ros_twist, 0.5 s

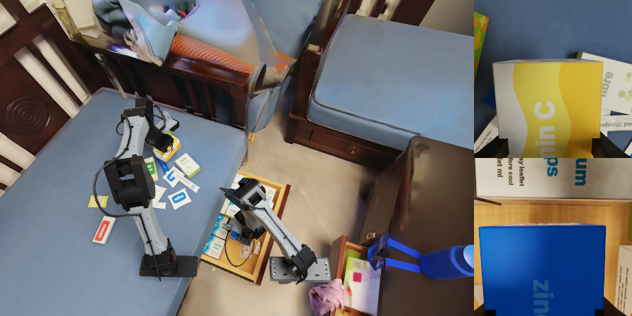R 174 -21 -247, 7 31 -95, 94 -34 -4, 43. L 436 285 130, 19 -13 -97, -52 -85 2, 46. Camera -109 -32 979, 50 3 -86, 2 -100 -2

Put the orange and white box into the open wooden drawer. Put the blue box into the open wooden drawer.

right_twist: {linear: {x: 0.001, y: 0.001, z: -0.017}, angular: {x: 0.01, y: -0.01, z: 0.00}}
right_gripper: {position: 0.063}
left_twist: {linear: {x: -0.087, y: -0.106, z: -0.012}, angular: {x: -0.02, y: 0.00, z: -0.28}}
left_gripper: {position: 0.042}
